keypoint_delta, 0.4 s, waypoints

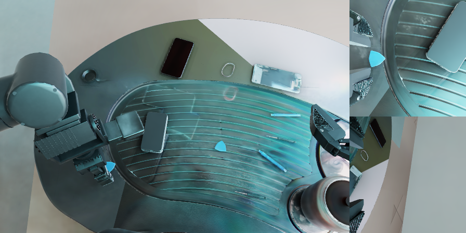R 312 477 246, -32 25 91, 94 -5 34, 82. L -182 680 149, 0 100 1, 41 0 -91, 37. Camera 706, 0 92 38, 100 0 0

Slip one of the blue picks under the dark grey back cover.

L500511497500500504501500495
